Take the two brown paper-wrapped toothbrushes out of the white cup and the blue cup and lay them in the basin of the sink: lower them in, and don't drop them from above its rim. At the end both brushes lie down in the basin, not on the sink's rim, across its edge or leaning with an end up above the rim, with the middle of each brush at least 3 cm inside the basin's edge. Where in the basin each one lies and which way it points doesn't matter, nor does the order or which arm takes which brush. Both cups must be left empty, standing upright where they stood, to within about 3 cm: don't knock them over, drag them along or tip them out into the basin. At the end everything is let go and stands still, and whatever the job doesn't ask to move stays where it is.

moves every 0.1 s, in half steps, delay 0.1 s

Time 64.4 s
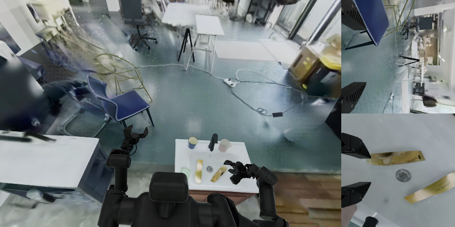C548 R622786368481587545445453569060e623726262 L449734429519527595598499481108e431761300

R495400484504500498538
R493414486502500500527e511472479
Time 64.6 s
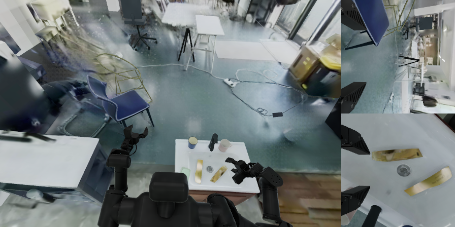C548 R622775366482587546445452568081e624723259 L449734429519527595598499481108e431761300

R495440490502500500526
R500458494500498498515
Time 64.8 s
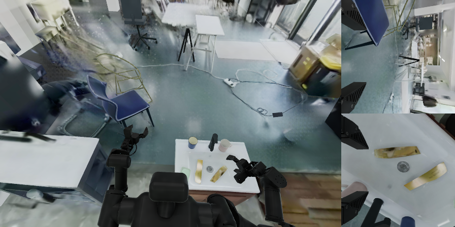C548 R621768365482586547445451568100e624722258 L449734429519527595598499481108e431761300

R500480496500498498508
R502492500
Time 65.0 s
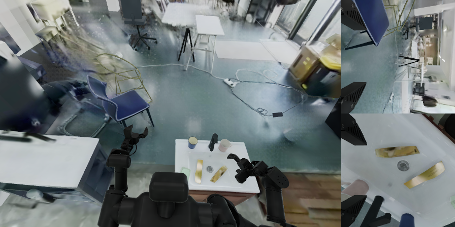C548 R621765365482586547445452568108e625721257 L449734429519527595598499481108e431761300

hold
hold
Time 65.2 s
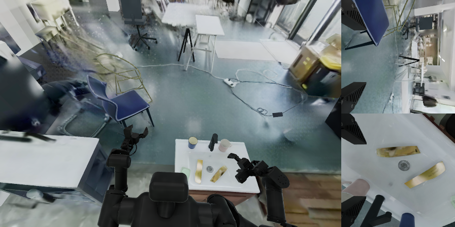C548 R621765365482586547445452568108e625720257 L449734429519527595598499481108e431761300

hold
hold
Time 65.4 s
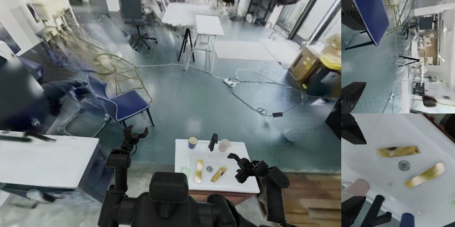C548 R621765365482586547445452568108e625720257 L449734429519527595598499481108e431761300

hold
hold
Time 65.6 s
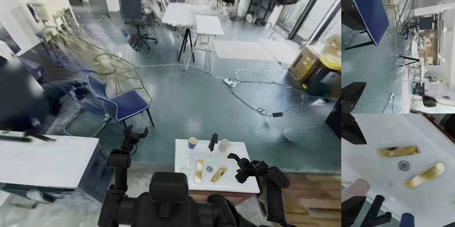C548 R621765365482587547444452568108e625720257 L449734429519527595598499481108e431761300

hold
hold
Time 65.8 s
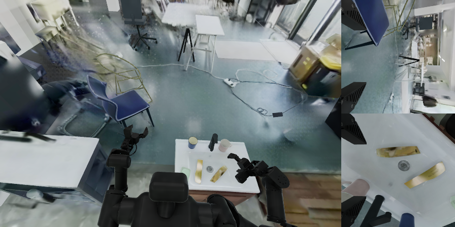C548 R621765365482587547444452568108e625720257 L449734429519527595598499481108e431761300

hold
hold
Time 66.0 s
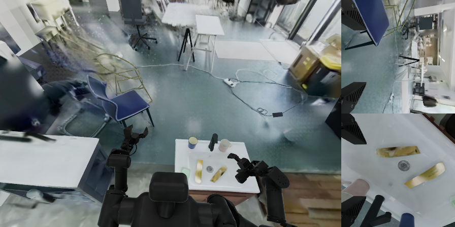C548 R621766365482587547444452568108e625720257 L449734429519527595598499481108e431761300

hold
hold
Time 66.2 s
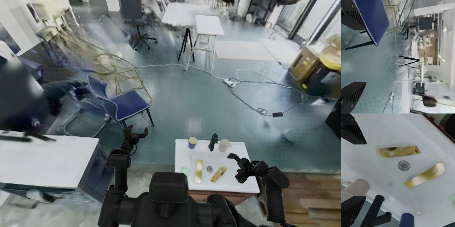C548 R621766365482587547444452568108e625720257 L449734429519527595598499481108e431761300

hold
hold
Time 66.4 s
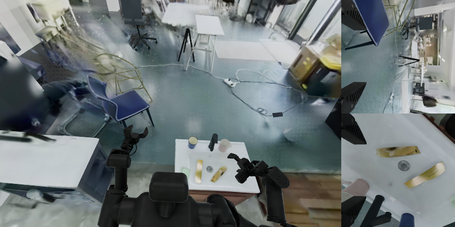C548 R621766365482587547444452568108e625720257 L449734429519527595598499481108e431761300

done
